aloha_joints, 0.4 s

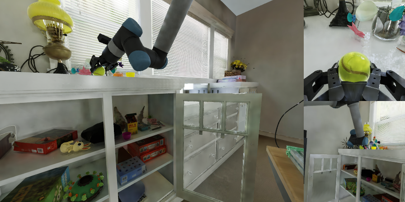R joints -183 -30 88 -207 -84 -3, 848 120 32, 87 6 -50, 7 -100 0, 51. Camera 269 450 -64, 58 -80 -11, -81 -58 -2
[-3.187, -0.525, 1.528, -3.620, -1.474, -0.055, 0.60]

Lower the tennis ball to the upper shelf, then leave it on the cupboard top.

[-3.189, -0.567, 1.589, -3.639, -1.472, -0.056, 0.13]
